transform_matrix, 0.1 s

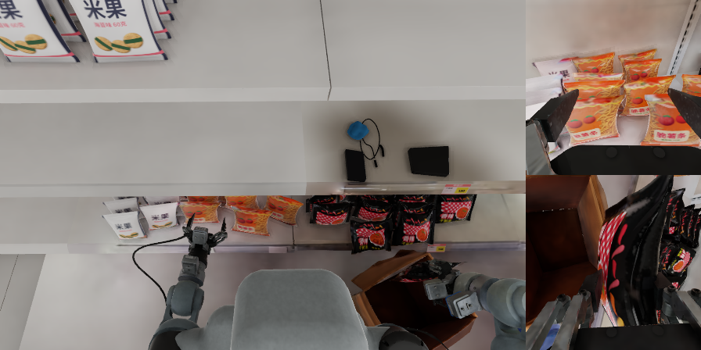R 204 -420 329, 39 16 -91, 86 30 42, 47. L 416 222 232, 95 -13 -30, -14 -99 -3, 101. Camera 22 37 1323, 45 0 -89, -1 -100 -1
right matrix: -0.335 0.859 0.387 0.204 0.942 0.295 0.160 -0.420 0.023 0.418 -0.908 0.329; gripper: 0.047
left matrix: 0.290 -0.141 0.947 0.416 -0.071 -0.990 -0.125 0.222 0.954 -0.031 -0.297 0.232; gripper: 0.101

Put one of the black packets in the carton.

right matrix: -0.367 0.856 0.363 0.170 0.930 0.331 0.160 -0.432 0.017 0.396 -0.918 0.295; gripper: 0.042
